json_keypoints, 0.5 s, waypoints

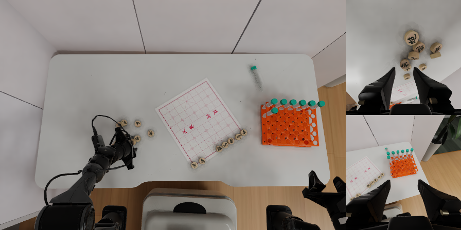R 164 -351 273, 72 -17 -67, -24 -97 -2, 67. L 291 255 38, 32 -23 -92, 93 28 25, 44. Camera 210 92 938, 22 0 -98, -1 -100 0
{"right": {"points": [77.3, -330.2, 353.2, 174.5, -308.3, 273.3, 153.1, -392.8, 271.7]}, "left": {"points": [253.3, 282.4, 148.4, 320.7, 264.1, 45.7, 261.6, 246.1, 29.9]}}

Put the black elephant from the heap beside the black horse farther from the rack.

{"right": {"points": [77.3, -330.1, 353.3, 174.6, -307.8, 273.5, 153.1, -392.9, 271.8]}, "left": {"points": [259.2, 281.4, 131.1, 327.8, 263.3, 29.2, 268.5, 245.7, 12.6]}}
